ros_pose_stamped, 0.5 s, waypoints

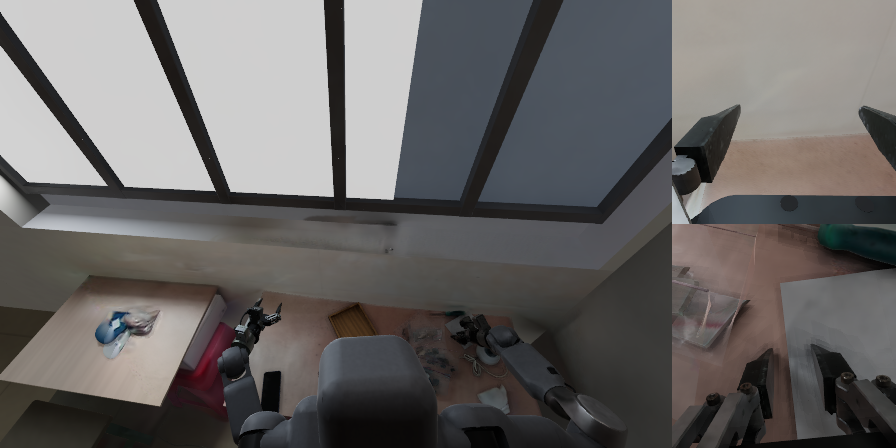R 450 -481 12, 43 21 -88, 42 -91 0, 31. L 541 336 224, 93 -26 -27, -27 -96 0, 88. Camera -78 39 1299, 71 1 -71, -3 -100 -3
right_pose: {position: {x: 0.4501, y: -0.4806, z: 0.0122}, orientation: {x: -0.946, y: -0.209, z: -0.241, w: 0.056}}
right_gripper: {position: 0.0314}
left_pose: {position: {x: 0.5405, y: 0.3363, z: 0.2235}, orientation: {x: 0.790, y: -0.109, z: 0.599, w: 0.081}}
left_gripper: {position: 0.0882}

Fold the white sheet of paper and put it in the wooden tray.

right_pose: {position: {x: 0.4500, y: -0.4810, z: 0.0094}, orientation: {x: -0.946, y: -0.209, z: -0.241, w: 0.056}}
right_gripper: {position: 0.0000}
